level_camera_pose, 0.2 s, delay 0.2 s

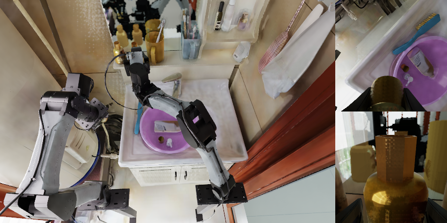R -153 555 674, -16 -8 98, 99 -1 16, 61. L -262 602 370, 8 93 36, 64 -33 69, 30. Camera 870, -2 83 55, 100 2 0
R462639418484492598599499516061 L434651342508593536564467569030

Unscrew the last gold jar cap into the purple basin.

R464638407485493599599499515061 L434651342508593536564467569000
